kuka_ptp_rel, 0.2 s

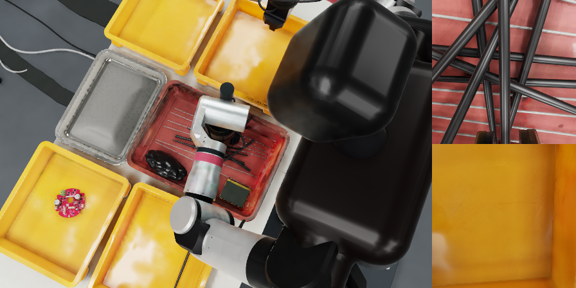R joints -12 -44 -20 -112 -45 108 -80, 252 -424 156, -1 -3 -100, -9 -100 3, 45. L joints -67 17 -66 -85 44 88 -93, 265 -39 63, 1 0 -100, 97 23 0, 15. Camera 166 204 1104, 9 -20 -97, -91 -42 0

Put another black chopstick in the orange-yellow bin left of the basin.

L: PTP_REL {A1 0.68, A2 -0.81, A3 -0.81, A4 3.12, A5 -0.72, A6 -2.44, A7 1.16}
L: GRIP(14.5)
